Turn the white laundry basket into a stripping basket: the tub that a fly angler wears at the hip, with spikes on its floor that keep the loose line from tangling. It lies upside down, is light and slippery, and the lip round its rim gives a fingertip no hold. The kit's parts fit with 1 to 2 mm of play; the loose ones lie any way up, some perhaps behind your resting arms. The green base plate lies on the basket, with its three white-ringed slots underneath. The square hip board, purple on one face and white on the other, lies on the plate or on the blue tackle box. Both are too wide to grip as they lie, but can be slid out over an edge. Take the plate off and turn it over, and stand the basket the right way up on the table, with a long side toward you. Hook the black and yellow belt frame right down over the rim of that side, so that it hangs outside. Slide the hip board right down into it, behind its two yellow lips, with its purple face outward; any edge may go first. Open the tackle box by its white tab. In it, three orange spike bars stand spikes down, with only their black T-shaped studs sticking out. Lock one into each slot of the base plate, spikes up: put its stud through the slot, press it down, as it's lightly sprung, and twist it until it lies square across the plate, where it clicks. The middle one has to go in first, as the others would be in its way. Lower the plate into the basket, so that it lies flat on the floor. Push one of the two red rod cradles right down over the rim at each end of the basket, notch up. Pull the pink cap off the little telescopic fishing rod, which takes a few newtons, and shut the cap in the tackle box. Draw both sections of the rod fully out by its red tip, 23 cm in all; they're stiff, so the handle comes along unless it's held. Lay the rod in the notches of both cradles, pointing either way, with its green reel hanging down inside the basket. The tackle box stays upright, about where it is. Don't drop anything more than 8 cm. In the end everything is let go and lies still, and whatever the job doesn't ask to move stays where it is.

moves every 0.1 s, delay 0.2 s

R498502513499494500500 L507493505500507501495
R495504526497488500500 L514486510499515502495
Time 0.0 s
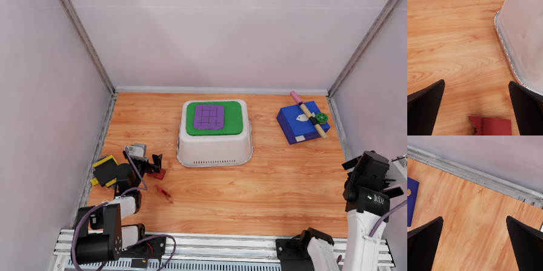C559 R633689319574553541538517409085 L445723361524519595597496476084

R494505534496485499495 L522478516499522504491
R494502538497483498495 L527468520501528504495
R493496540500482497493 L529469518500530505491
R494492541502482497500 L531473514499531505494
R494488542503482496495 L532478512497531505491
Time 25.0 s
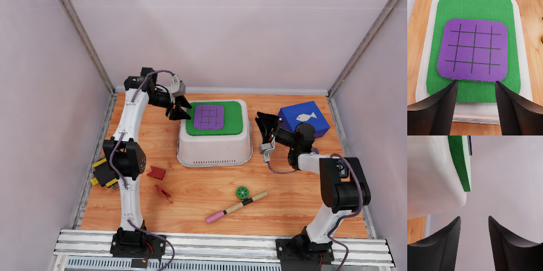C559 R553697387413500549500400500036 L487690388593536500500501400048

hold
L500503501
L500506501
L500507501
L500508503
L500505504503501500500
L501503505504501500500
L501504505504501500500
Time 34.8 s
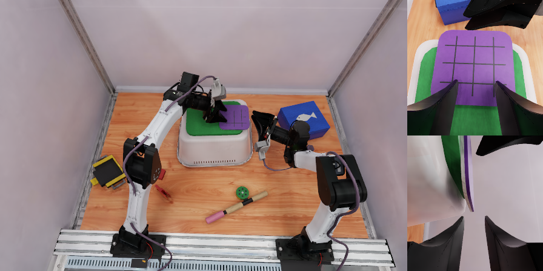C559 R549697389412500548500400500026 L522694387594535499498502400048

L503510507
L503509507
L503509507
L503509507
L503509507
L503509507
L503508506
L502504505
L501503503
L500504502
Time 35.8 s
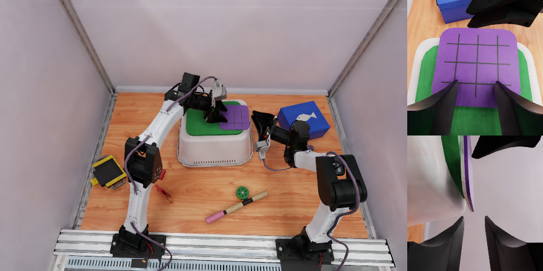C559 R549697389412500548500400500026 L523695389594535499499501400048

L500504502
L500503502
R496500500 L500504501
R493500500 L500504502
R490500499 L500504501
R487500499 L500504501
R488500499 L500504501
R489500500 L500504501
R490500501 L500504501
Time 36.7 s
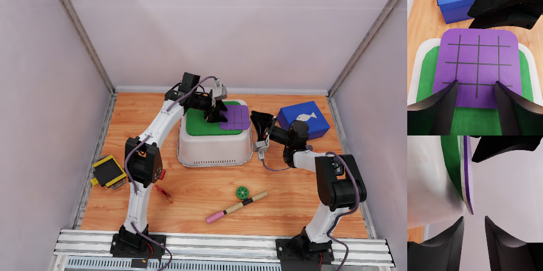C559 R547697389412500548500400500026 L523695389594535499499502400048

R490500501 L500504501
R489500500 L500504501
R488500500 L500504501
R490500500 L500504501
R492500501 L500504501
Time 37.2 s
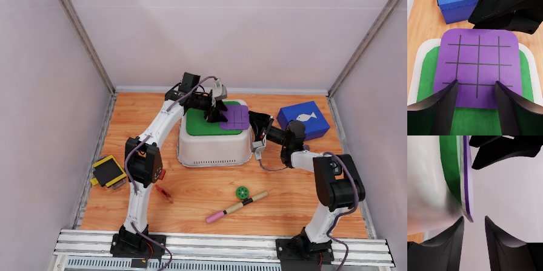C559 R545697389412500548500400500026 L523695389594535500499502400048

R494500501 L500503501
R496500501 L499503501
R496500500 L499503501
R496499500 L499503501
R496500500 L499503501
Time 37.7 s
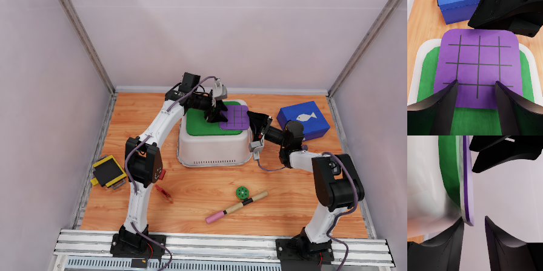C559 R543697389412500548500400500026 L523695389594535500499502400048

R496499500 L499503501
R496499500 L499503501
R496499500 L499503501
R496499500 L499503501
R496499500 L499503500
R496499500 L499503500
R497499500 L499503500
L499503500
L499503500
L499503500
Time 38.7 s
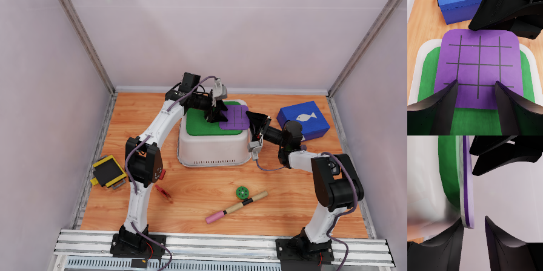C559 R542697389412500548500400500026 L524695389594535500499502400048

L499503500
L499503500
L499503500
L499503500
L499503500
L499503500
L499503500
L499503500
L499503500
R500501500500500500474 L489496499
R500502500500500500474 L480488499
R500502500500500500485 L469483497496499500500
R500499499501500500495 L460479494493498498500
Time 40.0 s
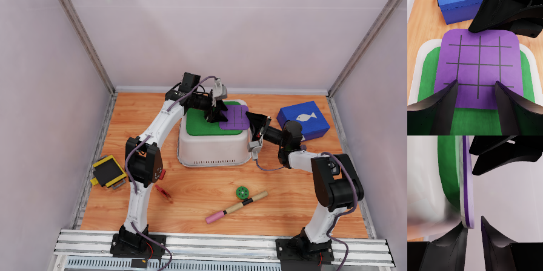C559 R542697389413500548500400501011 L523695389594535500499502400048

R500498499500500501495 L456480490488496494500
R500498499500500501495 L458479485484495490500
R507488499 L463475477480494486500
R513477499 L465470474478493485500
R522465499 L466470476476492485500
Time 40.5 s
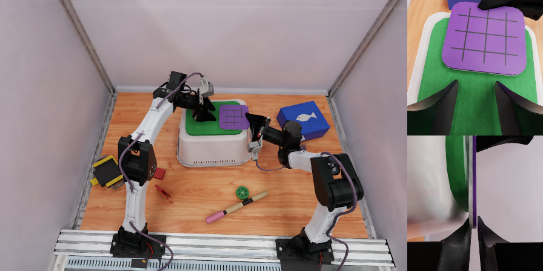C559 R542698389413501548499400500006 L510697390594535502505492400048

R528455498500501501495 L467470479476492484500
R532458496502504501495 L468470480476492484500
R529469494502507501495 L468470480476491484500
R529487493500510500495 L468470482476491484505
R530501492498512500495 L468470483477492484505
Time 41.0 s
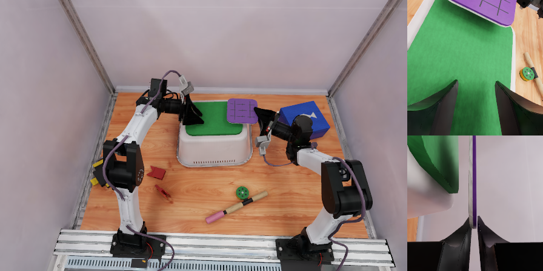C559 R551689390415501552499400500006 L497696386597524507516463408048

R535509492497515499495 L470471486480493485505
R539509493498517499495 L473472487482494487500
R539504494500518499495 L475473488484495488500
R537502494501518499495 L476474487485496488500
R535501494501517499495 L476476487486496488500
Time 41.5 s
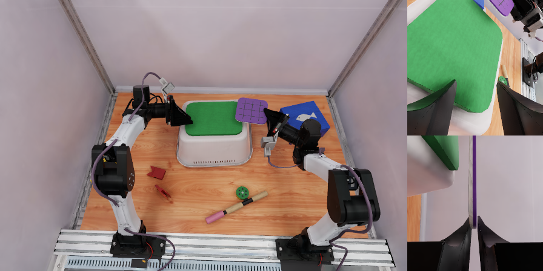C559 R560690389423503563499400503006 L486694384598514516521436426052

R535500494502517499495 L475477487487496489500
R536500494502517499495 L472479488485495488500
R538500493502518499495 L471474488486495488500
R539499493503518498495 L470474489488495487505
R541498493503519498495 L469475489488496487505
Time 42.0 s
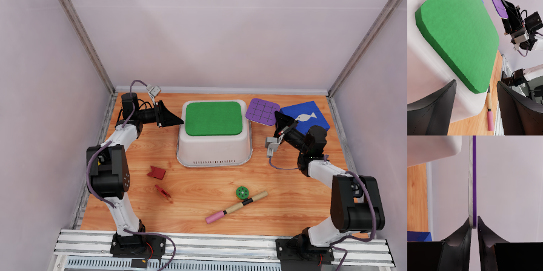C559 R571694388436507577498400507006 L477698383596509526521417449053

R539498492503518498495 L469479489488496488500
R538497492503518498495 L469485489487496488500
R536497492504517498495 L469496490485496489500
R535497492504516498495 L469503490483496488500
R536497492504517498495 L470508492483496489500
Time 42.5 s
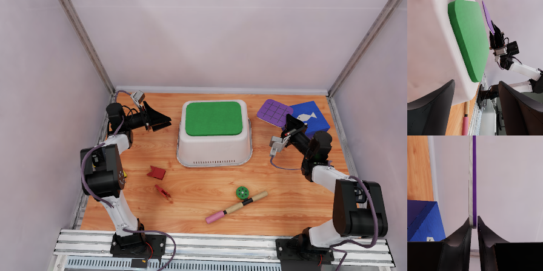C559 R584697387453510588497401510006 L464698384592502539514404474057

R538495492505518498495 L470510493484496489500
R539493491506518498495 L490503498490499492500
R540492491506519498495 L509495503496501495500
R540491491506518497495 L524487506502503498500
R538491491506518497495 L530482509505503500500
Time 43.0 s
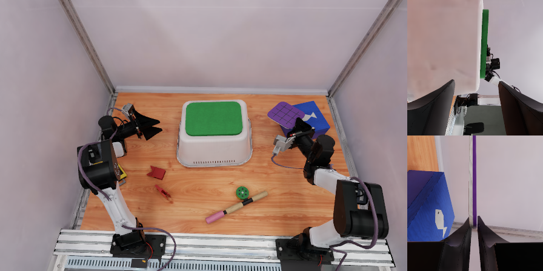C559 R596702386471514595497401514006 L454708385587501549501400502057

R537491491506517497495 L522480506507503501500
R535493491506517498495 L510480505507502502500
R536494491506517498495 L501479503507501501500
R538496491506518498495 L498480501507501501500
R540500491505518498495 L499480500507502501500
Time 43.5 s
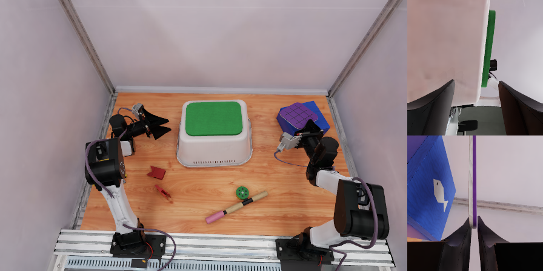C559 R607702385490515598497401514006 L462709387589502547499400505057

R540503491504519498495 L499480499508502501500
R530500491504514498495 L499480499508502501500
R526500492504513498495 L499480499508502502500
R523499492505511498495 L499480499508502502500
R521500493505510498495 L499481498508502502500
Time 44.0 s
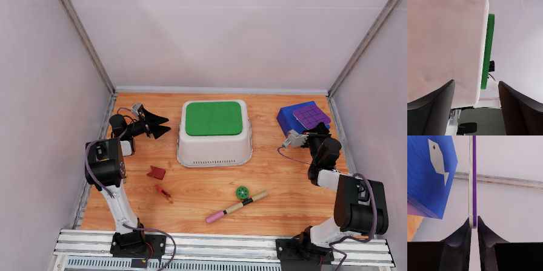C559 R619705384510516598498401516006 L462708387588502548499400506057

R516502493505507498495 L499481498508503502500
R512501494506505498495 L499481498508503502500
R508500494506503498495 L499480498508503502500
R506500493506503499495 L499480498508502502500
R505500493506502499495 L499481499508502502500
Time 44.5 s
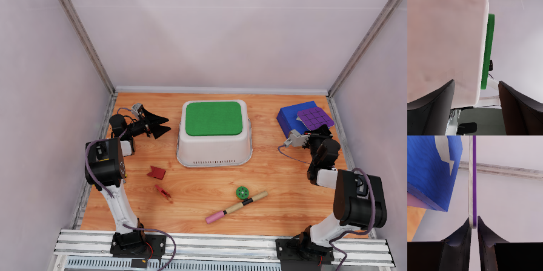C559 R623709383517516597498401517006 L462709387588502548499400506057

R506499493506502499495 L499481499508502502500
R506498494506502499495 L499481498508503502500
R505496493506502499495 L499480498508503502500
R505492494506502499495 L499480498508503502500
R505491493506502499495 L499480498508503502500
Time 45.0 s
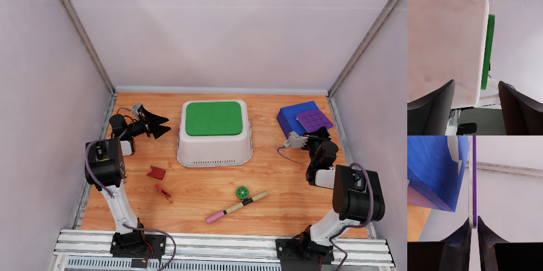C559 R624713383517516597498401517006 L462709388588502548499400506057

R505491493506502499495 L499480498508503502500
R505492493505502499495 L499480498508503502500
R504492493505502499495 L499481498508503502500
R505493493505502499495 L500483496507503502500
R505493493505502499495 L500483496507503502500
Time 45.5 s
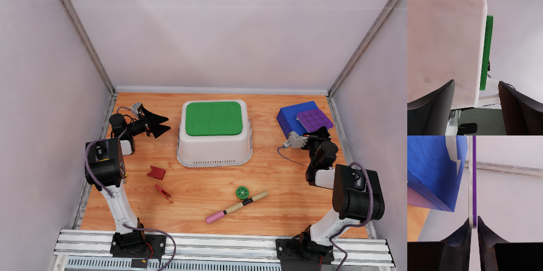C559 R624712383518515597498401516006 L462708388588502548499400505057

R505493493505502499495 L500483496507503501500
R504494493505501499495 L500483496507503501500
R505494493504501499495 L500483496507503501500
R505494493504502499495 L500483496507503501500
R503494494504501499495 L500483496507503501500
R503494494504501499495 L500483496507503501500
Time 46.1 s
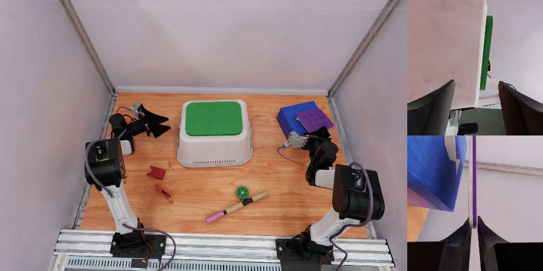C559 R624712383518515597498401515006 L462708388588502548499400505057

R505494493504501499495 L500483496507503501500
R504494493504501499495 L500483496506503501500
R504494493504501499495 L500484496506503501500
R503494494504501499495 L500484496506503501500
R504494493504501499495 L500484496506503501500
R503494494504501499495 L500483496506503501500
R504494493504501499495 L500484496506503501500
R503494494504501499495 L500484496506502501500
R504494493504501499495 L500484496506503501500
R503494494504501499495 L500484496506503501500
R504494493504501499495 L500484496506502501500
R503497493504501499495 L500484496506503501500
R504500492504501499495 L500484496506503501500
R503501491504501499495 L500484496506502501500
R504502491504501499495 L500484496506502501500
R500500500500500500495 L500484496506503501500
R500500500 L500484496506503501500
R501498500 L500484496506503501500
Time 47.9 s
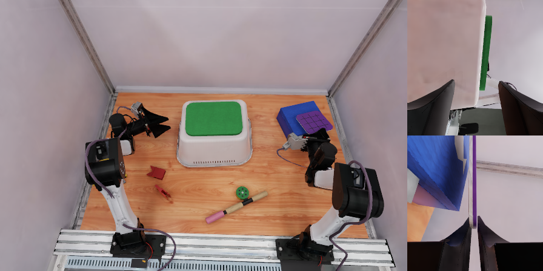C559 R624715383518516597498401517006 L462708388588501548499400504057

R502494500 L500484496506502501500
R502493500 L500484496506503501500
R503493500 L500485496505502501500
R503492500 L500486496505502501500
R502492500 L499486497505502501500
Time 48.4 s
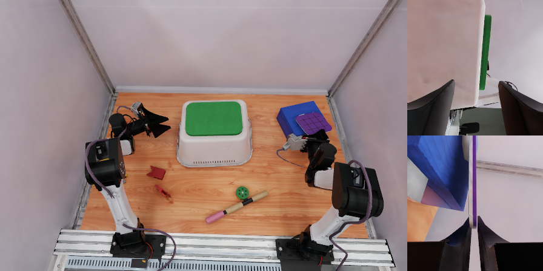C559 R624716382518518597498402519006 L462707388588501548499400503057

R502492500 L499486497505502501500
R503492500 L500486497505502501500
R503492500503501499495 L500487497505501501500
R502492500503501499495 L499487497504501501500
R503492500503501499495 L499487497504501501500
R502491500503501499495 L500487497504501501500
R502490500504500499495 L500487497504501501500
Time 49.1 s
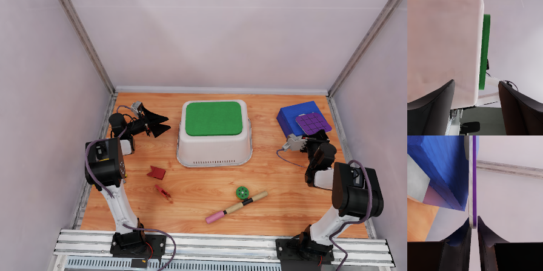C559 R624717382518519596498402520006 L462707388588501547500400503057

R502490500504500499495 L500487497504501501500
R503493499506501499495 L499487497504501501500
R504497497508501499495 L499487497504501501500
R505500496510501499495 L500488497504501501500
R505502493511501500495 L500488497504501501500
R506503490511502500495 L500488497504501501500
R505504488511502500495 L500488497504501501500
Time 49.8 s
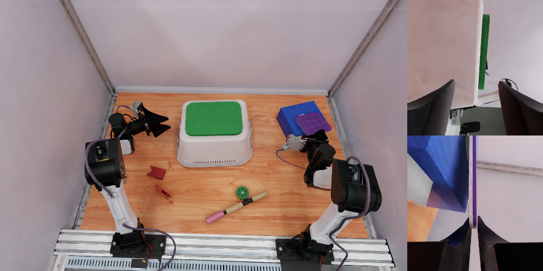C559 R624718383518516597498401516006 L462707388588501547500400503057

R504501489509501501495 L499488497504501501500
R504499489506501501495 L499490497504501501500
R504498489504501502535 L499494498
R504498490503501502535 L499498499
R503497491503501502530
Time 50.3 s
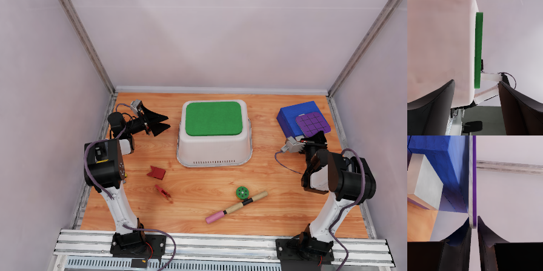C559 R624720383519508598496400509008 L462704387588500547500400500057

R503497492503501501500
R502497492503501501500
R503497492503501502500
R503497492503501502500
R504497492503501501500
R503497492503501501500
R501495481503501502500
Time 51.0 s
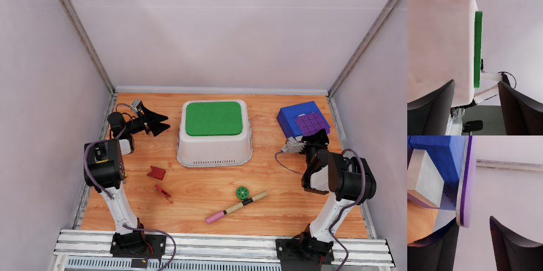C559 R625720382519508598496400509040 L462704387589500546500400500057

R498492470503501502500
R495489462502500503500
R492477461504499503500
R488468473504496505500
R483473482499493509500
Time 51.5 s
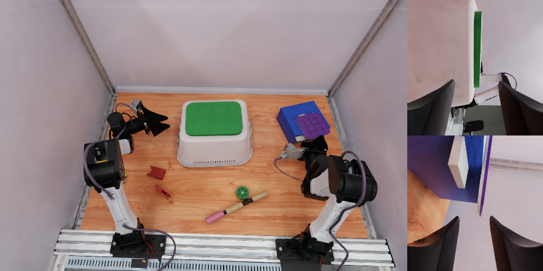C559 R623723375519513597497401514040 L462704387589500546500400499057

R476484489492490513506
R470495491485487517506
R463503492480485519506
R459507495478483520500
R458507497478483521505
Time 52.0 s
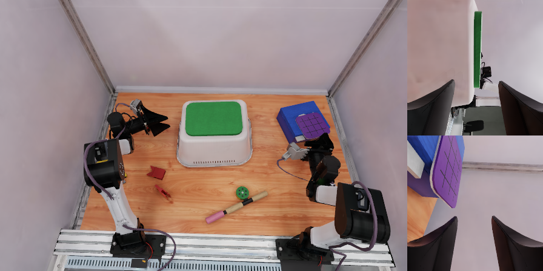C559 R618709370511513599504401513045 L462704387589500546500400499057

R458509496477483521500
R457510495476483521505
R456506494477483521500
R455502494478483521505
R455499494479483521500
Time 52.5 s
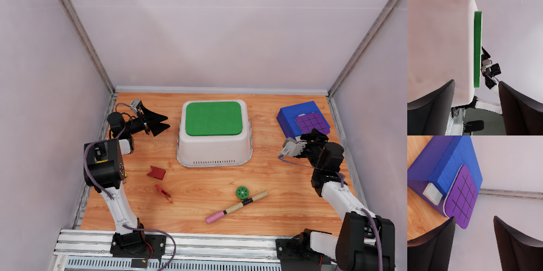C559 R605706372488534593518408535051 L462704387589500546500400499057

R454497495479482521505 L500497499501501500500
R454498495479482521500 L500494498
R453502496478482521505 L500491497503502500500
R453504495477483521500 L499489497504502501500
R452501495477483521505 L499491498503501500500
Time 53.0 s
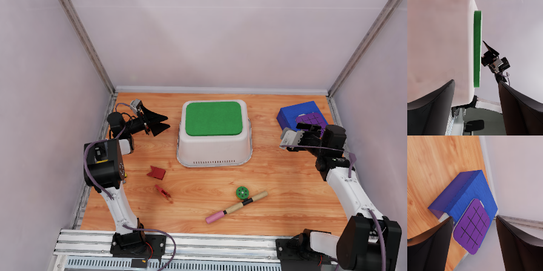C559 R591700374464546581526422556057 L462703387589500546501400498057

R453497496478483521500 L499494499
R453495497479482521505 L500497499
R453494496478482521500
R452494496478482522505
R452493496478482522500
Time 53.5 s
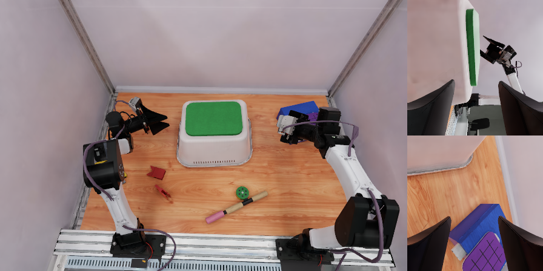C559 R577698379441552562528441576064 L462701386589498545502400493057

R452492496478482522500
R453491496477482522500
R453489496477482522500
R454489495477483521500
R465491490481487517500
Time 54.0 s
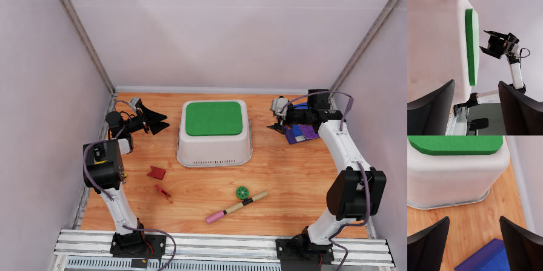C559 R563694385421548539521462590067 L462701386589498545501400494057

R469491489482488516500
R473491489483489515500
R474489493484489515500
R476492492485490513500
R479494489486491512500
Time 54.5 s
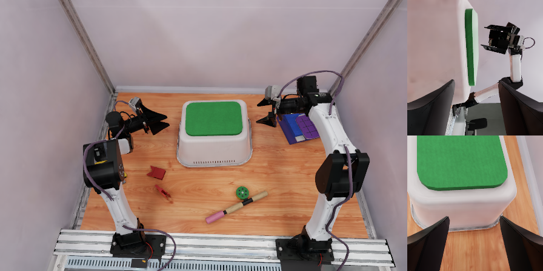C559 R552691389411540521513479597067 L462701386589498545500400495057

R482493489487492511500
R484492490489493511500
R485492491490494510500
R485494491491494510500
R485493492491494509500
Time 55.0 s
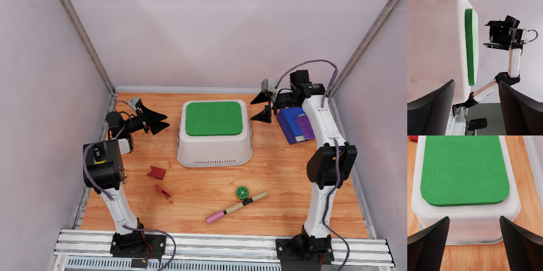C559 R546690390407535511508489599067 L462701386589498545500400495057

R487493492492494509500
R491494491493495508500
R493496489493496507500
R495495489494497506500
R495494491496497506500
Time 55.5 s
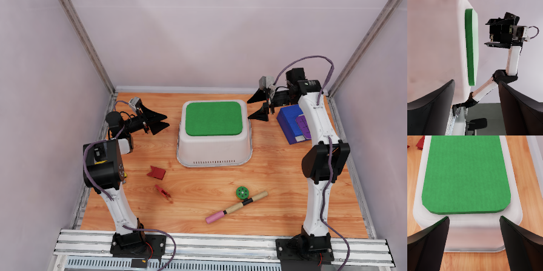C559 R544690391405532506504494600067 L462701386589498545500400495057

R495495492496497506500
R495495492497497506500
R495495493497497506500
R495495493497497506500
R495495493497497506500
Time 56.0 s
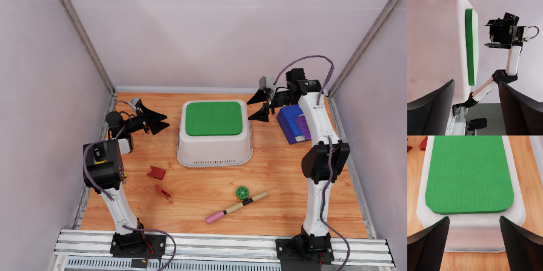C559 R544690390405532506504495600067 L462701386589498545500400495057

R495495493497497506500
R495496493496497506500
R495496493496498506500
R494496493496498506500
R495496493496498506500
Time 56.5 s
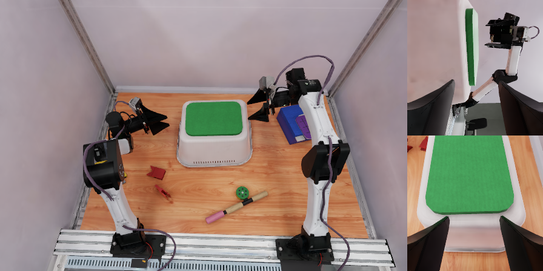C559 R544689390405532505504495600067 L462701386589498545500400495057

R495496493496497506500
R495496493496497506500
R495496493496498506500
R495496493496498506500
R495496492496498506500
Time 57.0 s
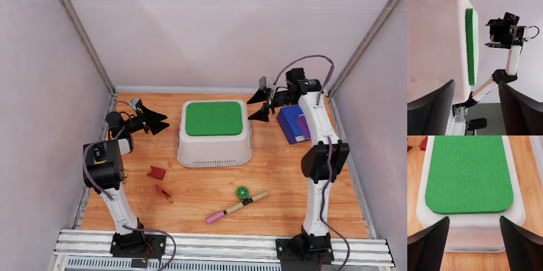C559 R544690390405532505504495600067 L462701386589498545500400495057

R495495492497498506500
R495495492497498506500
R495494492497498506500
R495491492497498506500
R495490492497498506500
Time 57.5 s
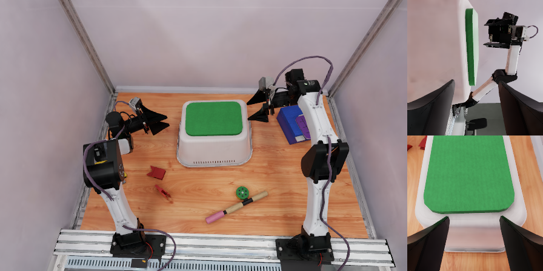C559 R544691391405532505504495600067 L462701386589498545500400495057

R495490492497498506500
R494493492497497506500
R492496492497497506500
R492497492497497506500
R491500493497497506500
R490502493497497506500
R491503494497497506500
R492502494497497506500
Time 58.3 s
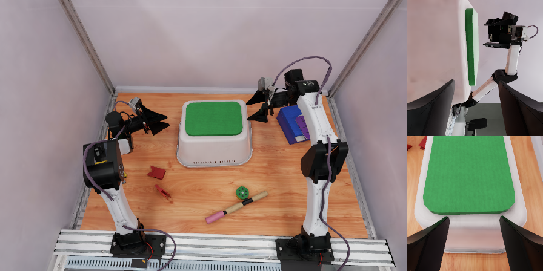C559 R543692391405532505503495600067 L462701386589498545500400495057

R493501494497497506500
R493503494497497506500
R493505493497497506500
R494508493496498506500
R494507493497498506500
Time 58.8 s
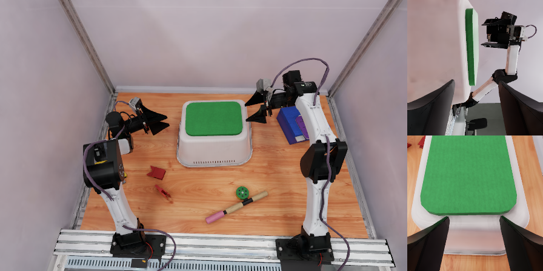C559 R542694391405532504503495600067 L462701386589498545501400495057

R494503494498498506500
R494497494499498507500
R495496494500498506500
R496499493499498505500
R500500500500500500500
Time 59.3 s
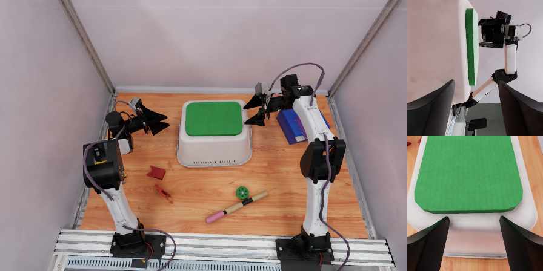C559 R541699391405530503502497600067 L462701386589498545501400495057

R500500500500500500500
hold
hold
hold
R498498495497499502500 L505503504499500500500
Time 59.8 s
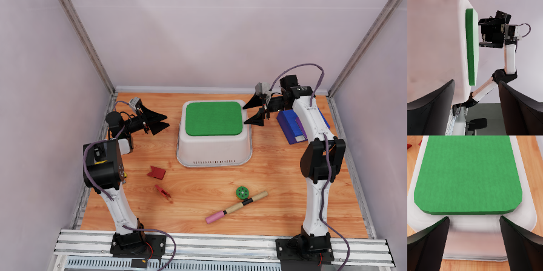C559 R541699391404528503502496600067 L462701386589498545501400495057

R496496492495499503500 L511505508498499500500
R488496491495499503500 L515507512497498499500
R481496491495498503500 L517509515495497499500
R475496492496498503500 L515508514495497499500
R472496492497499502500 L509508513495497499500
R472496493497500502500 L503507512497497499500
R473496494 L501506511497498499500
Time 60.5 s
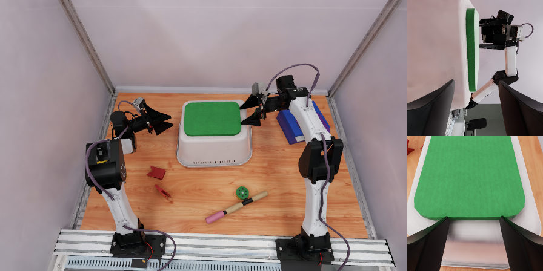C559 R536699391404527501500498600067 L466702387589499545501400496057

R473495495 L501506510498498499500
R474495496 L501506510
R483495495 L501506510
R485495495 L502506510
R487495495 L501506510
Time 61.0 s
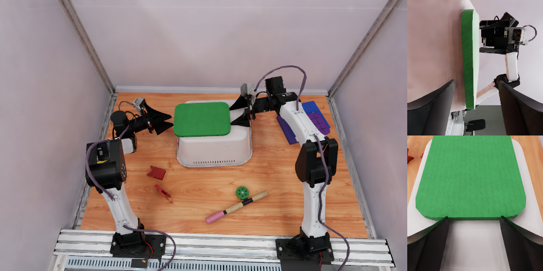C559 R526699391403526500499499600067 L466702387589499545500400497057

R487495494 L502506509
R489496493 L502505508
R490495493 L502505507
R491495493 L502505507
R490495492 L502505507
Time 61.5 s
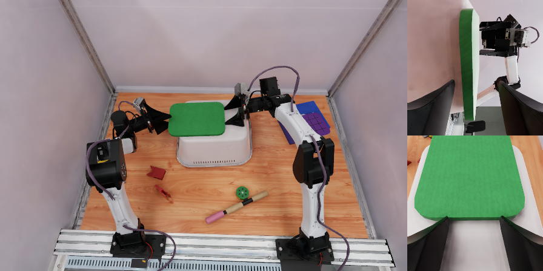C559 R521699391403526500500499600067 L466702388589499546500400497057

R489496492 L502505507
R490496492 L502505507
R493495492 L502505507
R496495493 L502505507
R498495493 L503505505
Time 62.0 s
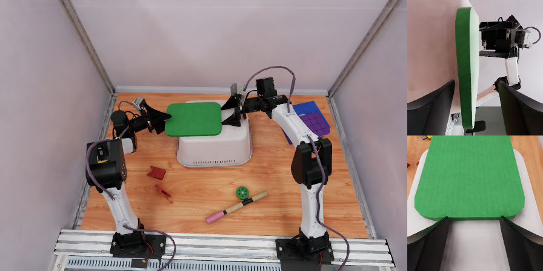C559 R518700391403526501501499600067 L466702388589499546501400497057

R499495493 L503503503
R499495493 L502500501
R499495493
R499495493
R499495493
